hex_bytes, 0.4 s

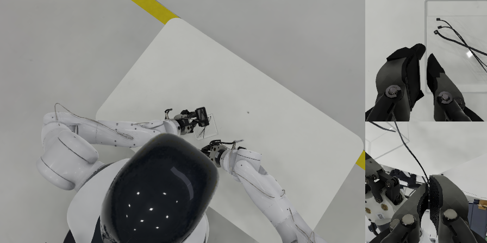R 77 1318 146, -50 81 30, -23 21 -95, 1. L 53 1359 280, 60 68 41, 28 30 -91, 1. Camera 1454, 0 98 19, 100 0 0

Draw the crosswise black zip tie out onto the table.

AC676581D72D977859FFF7877EE88072A7F4729FFF
